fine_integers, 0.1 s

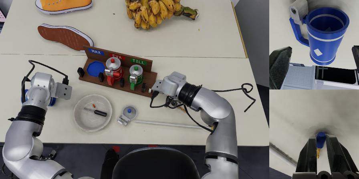R 293 -147 13, -11 -15 -98, 81 -58 0, 13. L 336 362 78, 17 43 -89, -98 12 -13, 81. Camera 79 30 678, 39 -2 -92, -5 -100 0
29301,-14679,1341,27088,13901,-2495,1276,33603,36164,7825,-18218,19901,2825,8105

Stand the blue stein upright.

29308,-14678,1342,27060,13926,-2518,0,33159,37396,7144,-18312,19689,3416,8180
